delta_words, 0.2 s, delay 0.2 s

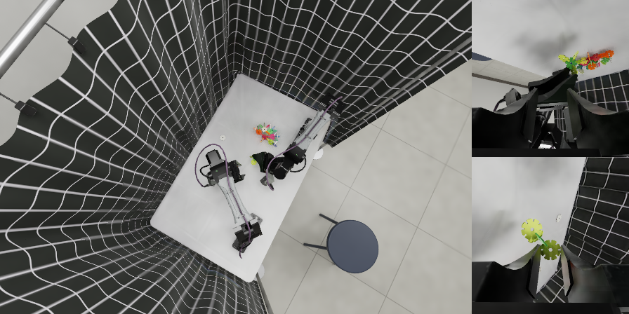R 113 1265 261, -80 60 5, -59 -79 15, 30. L 31 1193 184, 30 94 14, -34 -3 94, 44. Camera 1385, 1 98 21, 100 -1 0

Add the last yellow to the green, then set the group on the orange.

R right 29 down 3 away 49 tipnear 16 cw 17 tipright 27 close 30 L left 3 up 6 near 6 tipaway 1 cw 1 tipleft 2 open 1
